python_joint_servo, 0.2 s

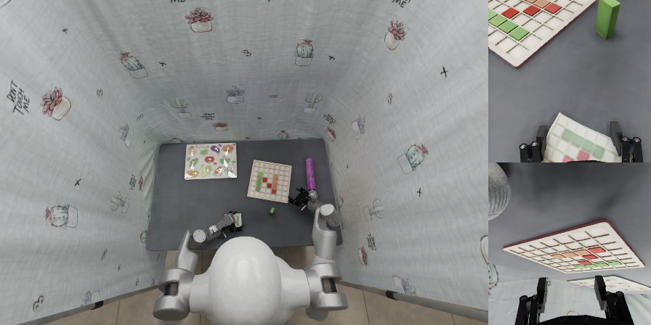R joints -14 9 18 -117 143 -33 -74, 380 -250 92, 55 38 -75, -66 74 -12, 52. L joints 27 17 11 -108 14 11 -45, 277 43 14, 40 -72 -57, -88 -48 -1, 71. Camera 80 5 1294, 37 -1 -93, -4 -100 -1
right.servo_j([-0.244, 0.155, 0.319, -2.040, 2.489, -0.573, -1.290])
right.gripper.move(0.052)
left.servo_j([0.474, 0.305, 0.196, -1.878, 0.248, 0.196, -0.793])
left.gripper.move(0.071)

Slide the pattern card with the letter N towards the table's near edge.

left.servo_j([0.497, 0.389, 0.161, -1.875, 0.208, 0.130, -0.876])
